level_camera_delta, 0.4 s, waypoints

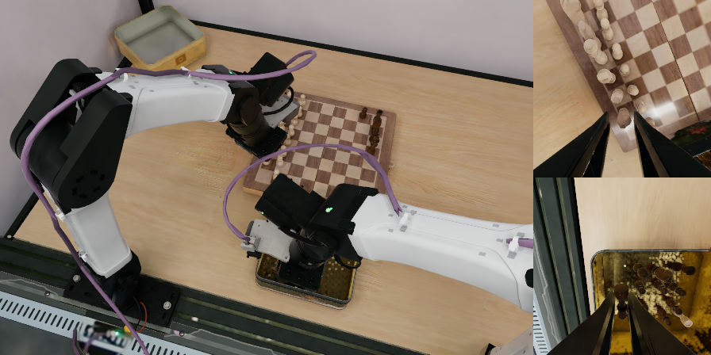R 45 668 226, -20 98 6, 28 0 96, 15. L 2 657 474, 22 94 27, 77 0 -64, 28. Camera 725, 0 85 52, 100 0 0

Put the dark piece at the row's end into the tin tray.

R500510500498501497485 L496510494497500502501
